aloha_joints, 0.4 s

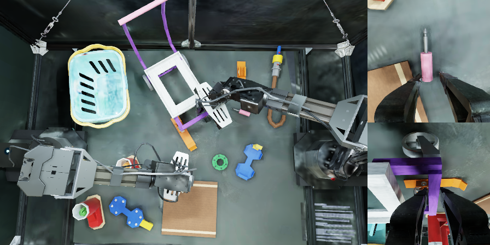R joints -28 17 13 22 51 110, 139 -39 79, -19 28 -94, -85 -52 1, 14. L joints -7 32 0 1 71 -174, -54 56 24, 6 23 -97, 97 -26 0, 23. Camera 3 7 866, 15 2 -99, 1 -100 -1
[-0.129, 0.557, 0.006, 0.020, 1.244, -3.040, 0.38, -0.482, 0.297, 0.220, 0.389, 0.899, 1.913, 0.24]

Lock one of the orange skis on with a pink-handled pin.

[-0.129, 0.563, 0.014, 0.020, 1.228, -3.040, 0.32, -0.482, 0.297, 0.219, 0.389, 0.900, 1.913, 0.00]
